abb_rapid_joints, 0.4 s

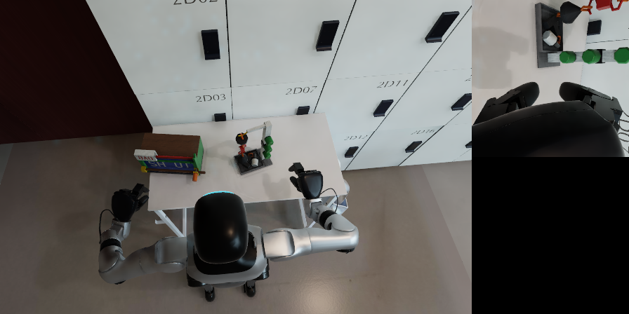R joints -7 -83 56 -2 0 -8 -76, 281 -248 131, 67 42 -61, 61 15 78, 23, tips -15 69 126, -15 101 124, -50 44 58. L joints 10 68 -20 26 32 -40 71, 246 287 128, 63 -46 -62, 54 -31 78, 16, tips 8 71 122, 9 94 127, 46 41 54. Camera -126 -34 1085, 46 -1 -89, -7 -100 -2
T_ROB_R: MoveAbsJ [-7.1,-83.5,56.5,-1.8,0.4,-7.8,-75.8], vmax, fine, tool0;
T_ROB_R: g_MoveTo 23.4;
T_ROB_R: Set_thumb [-14.8,69.2,126.4];
T_ROB_R: Set_index [-15.2,100.9,123.9];
T_ROB_R: Set_middle [-50.2,44.1,58.4];
T_ROB_L: MoveAbsJ [9.8,68.3,-19.6,26.1,31.6,-39.6,70.5], vmax, fine, tool0;
T_ROB_L: g_MoveTo 16.5;
T_ROB_L: Set_thumb [7.6,71.1,121.9];
T_ROB_L: Set_index [9.3,94.1,127.3];
T_ROB_L: Set_middle [46.0,40.6,54.3];

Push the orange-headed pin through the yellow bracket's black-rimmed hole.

T_ROB_R: MoveAbsJ [-5.8,-84.7,55.8,4.4,3.0,-14.6,-76.1], vmax, fine, tool0;
T_ROB_R: g_MoveTo 30.1;
T_ROB_R: Set_thumb [-14.7,69.7,126.3];
T_ROB_R: Set_index [-15.0,100.4,123.8];
T_ROB_L: g_MoveTo 22.1;
T_ROB_L: Set_thumb [7.5,71.7,121.7];
T_ROB_L: Set_index [9.1,93.6,127.1];
